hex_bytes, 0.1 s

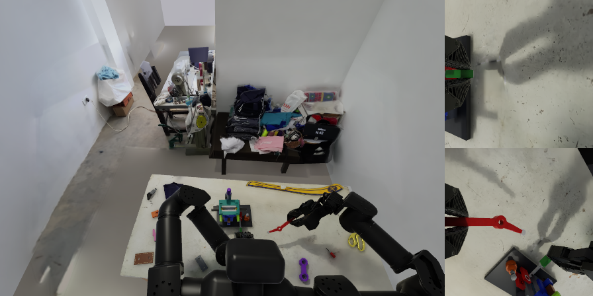R 334 1026 395, -42 91 5, -62 -33 71, 12. L 107 1128 364, -2 87 50, -100 0 -3, 11. Camera 1182, 1 77 63, 100 -1 0

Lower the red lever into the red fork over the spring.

8838CF81F75472169DFFF7F47F78008017F97F8FFF
